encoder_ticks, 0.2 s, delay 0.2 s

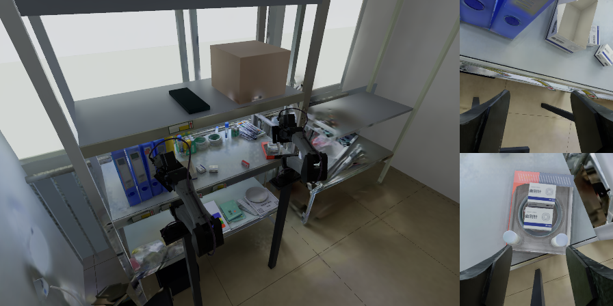R joints -23 22 24 -35 -1 0, 189 -386 137, 78 -31 -54, -37 -93 -1, 62. L joints 0 14 31 -52 8 -25, 160 271 158, 81 -15 -57, 14 -90 42, 68. Camera -678 503 901, 69 -43 -58, -53 -85 0
1787,2300,2326,1649,2031,2046,62,2045,2212,2399,1460,2142,1761,68

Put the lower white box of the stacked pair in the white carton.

1787,2300,2326,1649,2031,2046,63,1720,2196,2329,1660,1943,1783,63
